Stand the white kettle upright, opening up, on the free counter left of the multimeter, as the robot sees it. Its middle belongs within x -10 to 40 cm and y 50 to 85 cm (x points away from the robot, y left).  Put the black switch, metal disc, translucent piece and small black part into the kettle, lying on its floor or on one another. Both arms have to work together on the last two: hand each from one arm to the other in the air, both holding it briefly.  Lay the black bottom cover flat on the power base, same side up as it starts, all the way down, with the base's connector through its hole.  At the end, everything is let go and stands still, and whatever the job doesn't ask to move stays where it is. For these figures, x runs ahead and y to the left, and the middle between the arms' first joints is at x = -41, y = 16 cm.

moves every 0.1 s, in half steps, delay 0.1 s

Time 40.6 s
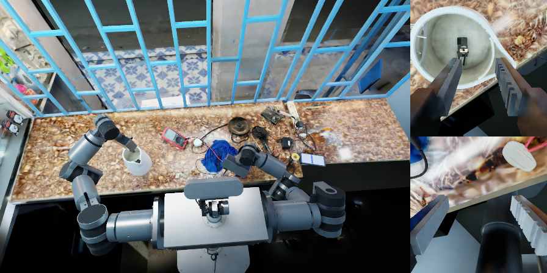C562 R528825353473595482587516453048e599772332 L394780378513599498584488447027e350730331

R530530506518516467500e476498497
R524518507518514473500e480498497
R520512507515510479500e484498497
R512506505511508487500e488500497
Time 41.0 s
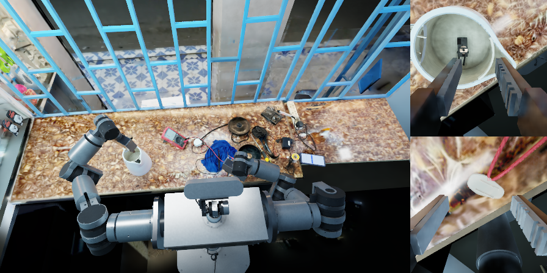C562 R534831354495600496583502444048e594772331 L395780378513599498584488447027e350730331

R506502502506506492500e494500498
Re498500500
hold
hold
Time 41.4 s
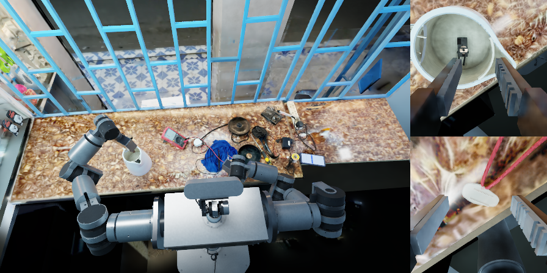C562 R535831354500600500581500441048e593772331 L395780378513599498584488447027e350730331

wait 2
R500502502500504500500e502498502
R500504502500518500500e508494508
R500506500500532500500e511490515
R500506500500536500500e513488517
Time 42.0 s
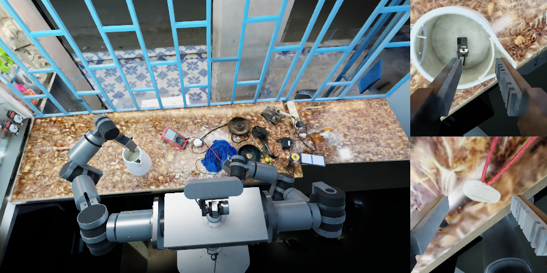C562 R535832354500600500575500433048e593771331 L395780378513599498584488447027e350730331

R502506500500534500500e513490515
R504506500500524500500e510494509
R502504500500508500500e504498504
hold
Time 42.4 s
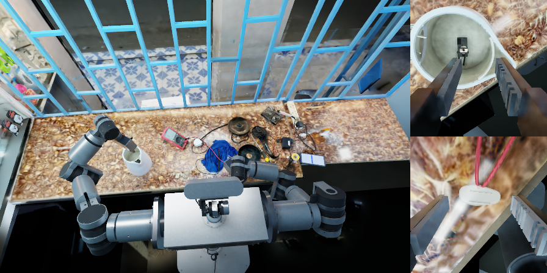C562 R535833354500600500559500419048e595770334 L395780378513599498584488447027e350730331

hold
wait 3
R500504500
R500506500
hold
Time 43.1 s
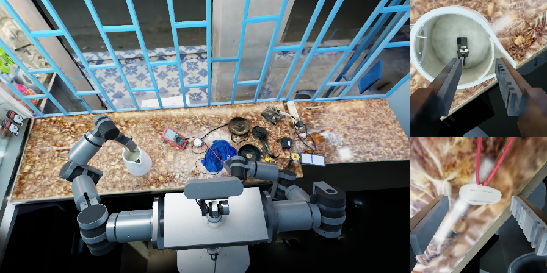C562 R535833354500600500559500419048e595769334 L395780378513599498584488447027e350730331

R500502500
R500504500
R500504500
R500504500e505492510
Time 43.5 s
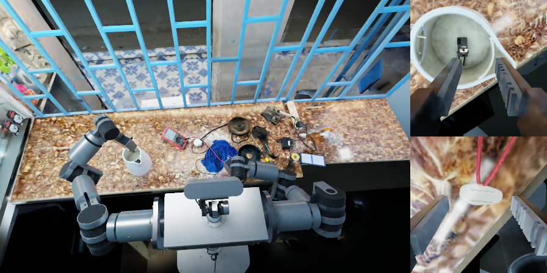C562 R535834354499600500559500419048e595769334 L395780378513599498584488447027e350730331

Re505490510
R500502502
R500504500
hold
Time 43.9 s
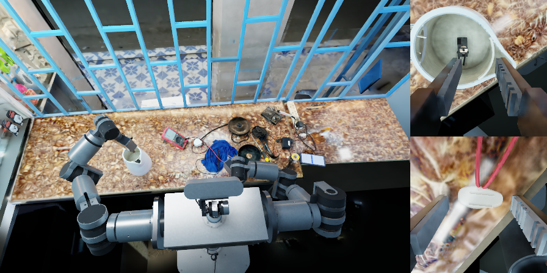C562 R535835354500600500559500420048e596769335 L395780378513599498584488447027e350730331

R500504500
hold
R500502500
R500504500
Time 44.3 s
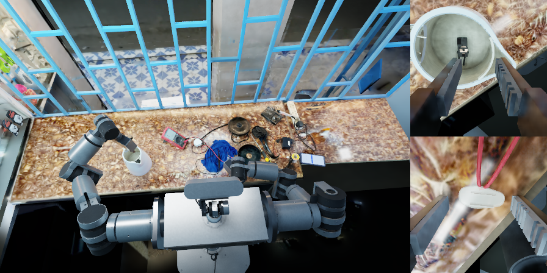C562 R535835354500600500559500419048e596768335 L395780378513599498584488447027e350730331

R500504500
R500504500e506492508
Re505492510
hold
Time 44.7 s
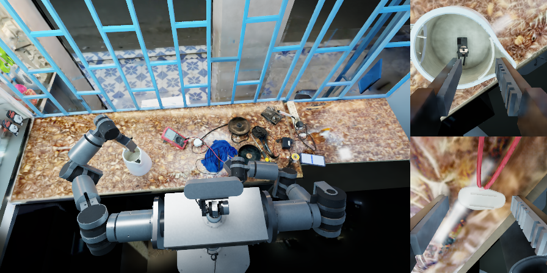C562 R534836354500600500560500420049e596768336 L395780378513599498584488447027e350730331

hold
R500498500
R500496500
hold
R500500500500500500493
R500500500500500500493
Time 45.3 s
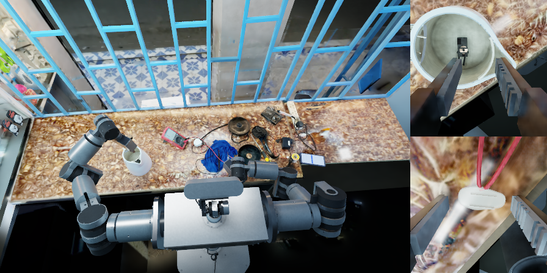C562 R535836354500600500560500420046e596768336 L395780378513599498584488447027e350730331

R502500500500500500485
R500500500500500500485
R500500500500500500485
R500500500500500500493
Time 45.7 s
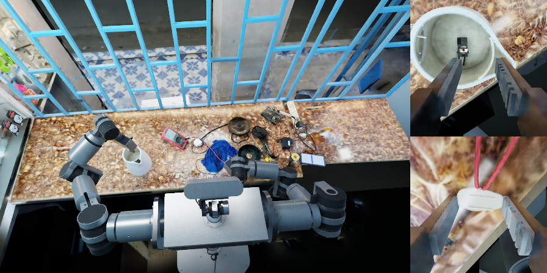C562 R535836354500600500559500420033e596768336 L395780378513599498584488447027e350730331

R500500500500500500493
R496496496500500500493
R492494494
R492488496
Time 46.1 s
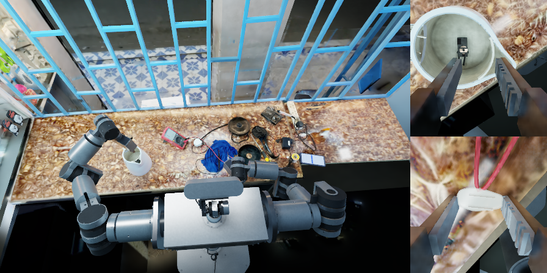C562 R535836354500600500559500419033e596767337 L395780378513599498584488447027e350730331

R494482498
R498456498
R500430498
R500458502
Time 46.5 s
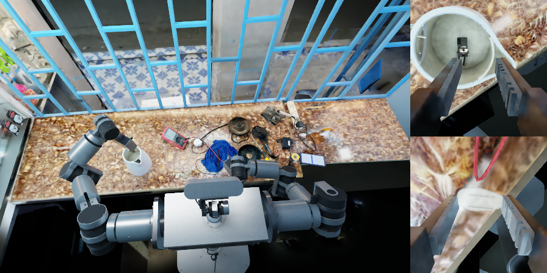C562 R534828353500600500559500419033e595766338 L395780378513599498584488447027e350730331

R500492502
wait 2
R498500500e500500500
R494498506502494502490e500500500
R485496511504488504490e500498502
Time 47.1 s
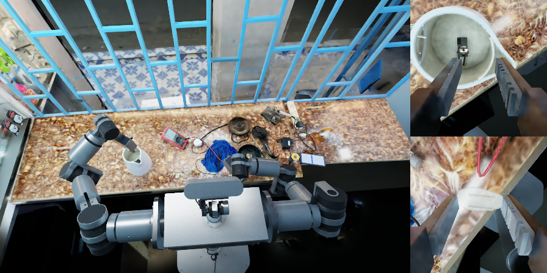C562 R534824354500600500560500420033e595764339 L395780378513599498584488447027e350730331

R479494517508484506490e498496504
R475492523510478509490e500496504
R468490526511474509490e498494504
R462488532513470511490e496494506
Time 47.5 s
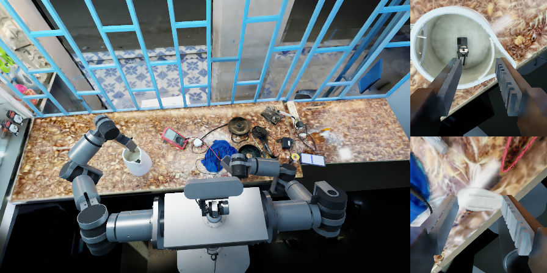C562 R529823357494600505571508430033e594764340 L395780378513599498584488447027e350730331

R460484536515466511490e496494506
R456480537519462511490e494492506
R452476539521458509490e494490506
R449472541523456509490e492490508
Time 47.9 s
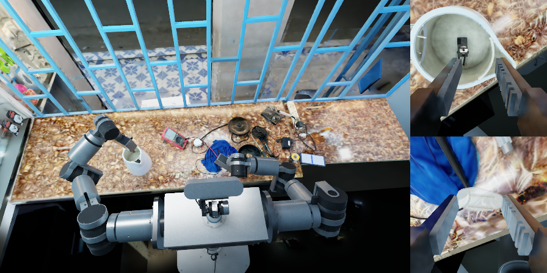C562 R520819365483597515587522455033e594762341 L395780378513599498584488447027e350730331

R445468541527454510490e494490508
R445464541530454508490e494488508
R445460541532454506490e492488508
R443456541534452504490e492488508
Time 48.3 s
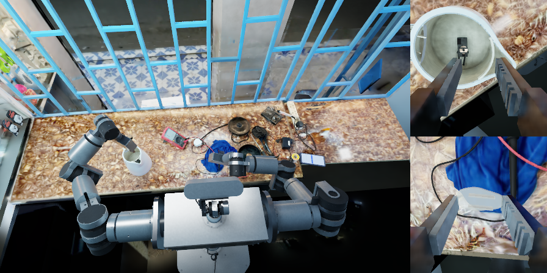C562 R508812374469591527594533495033e592760343 L395780378513599498584488447027e350730331

R444454537536452504490e492488508
R444452533538452502490e494490506
R446450531540454500490e492490506
R448448529540456500490e494488508
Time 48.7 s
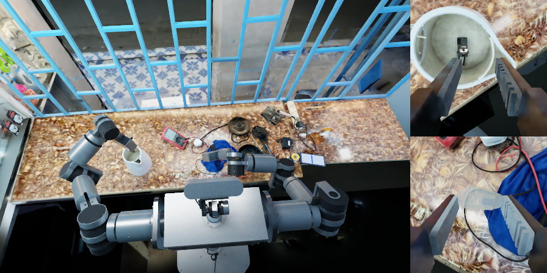C562 R496802382455581538587529540033e591757344 L395780378513599498584488447027e350730331

R452446525540456498490e494488508
R455448519538460496490e494490506
R457450515538464496490e492490506
R459450512536466496490e496490506
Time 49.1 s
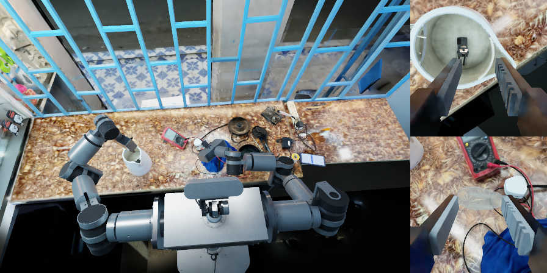C562 R485790387443569544568510572033e589755345 L395780378513599498584488447027e350730331

R463456510534470496490e496492504
R469460508532472498490e498494504
R474464504528476498490e498494504
R478468503524482497490e496494504
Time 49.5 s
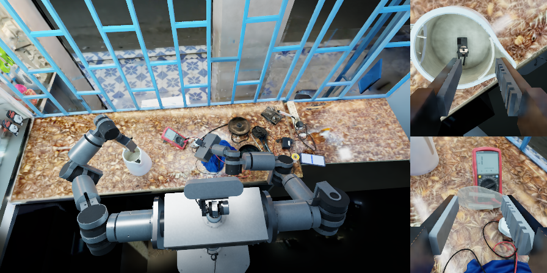C562 R477781388434559546549487586033e588753346 L395780378513599498584488447027e350730331

R482476501520486497490e496494502
R488484501514490497490e496496502
R492490502508494498490e498498500
R496496500e500500500
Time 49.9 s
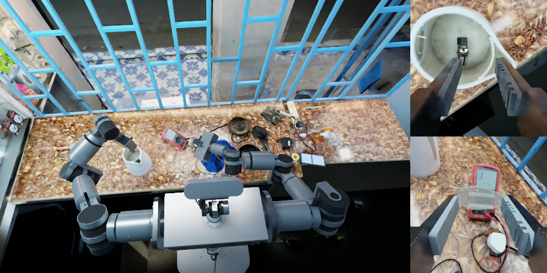C562 R474776389431554548541475588033e588752347 L395780378513599498584488447027e350730331

hold
hold
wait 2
L533502510498500492500e513502509
L622502531500498474500e546508533
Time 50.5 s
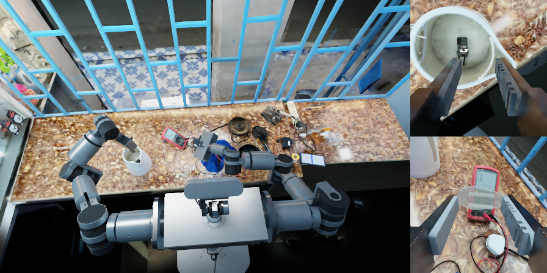C562 R474776389431554548540474588033e588752347 L396780378514599498584487447027e352730333

L720494547501498456500e585510555
L776478545497498446500e612506565
L783460527493496447500e623498557
L740452508493496457500e610492543
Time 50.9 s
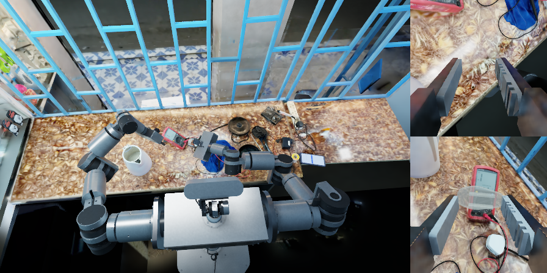C562 R474776389431554548540474588033e588752347 L444777387546589498577459451027e368731342

L650464501496498474500e571492522
L558486497499500490500e528496508
L510498499
hold
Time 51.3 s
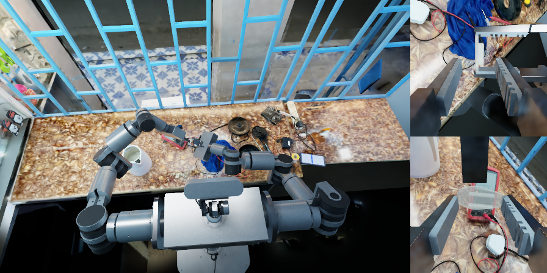C562 R474776389431554548540474588033e588752347 L471772388560580496569445453027e383730348

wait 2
L508510500e506504500
L524528499e518514501
L526532500e518516501
L514516499e510508501
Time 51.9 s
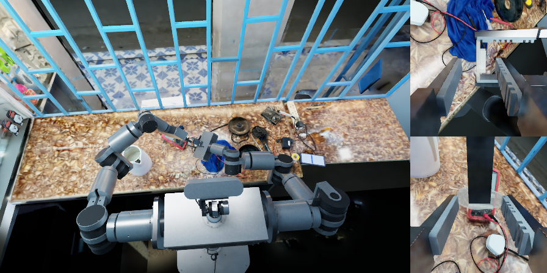C562 R474776389431554548540474588033e588752347 L474775388560580496570445453027e384731348

hold
hold
hold
hold
L500500500500500500473
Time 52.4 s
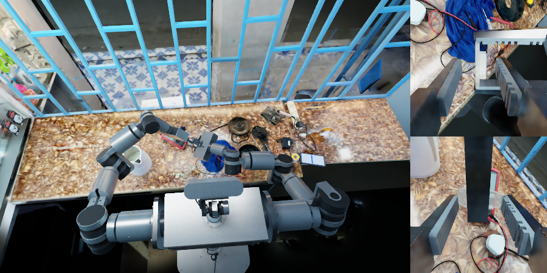C562 R474776389431554548540474588033e588752347 L475776388560580496570446453027e385732348

L500500500500500500473
L500500500500500500494
L500500500500500500495
L500500500500500500495
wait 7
R500500500500500500514
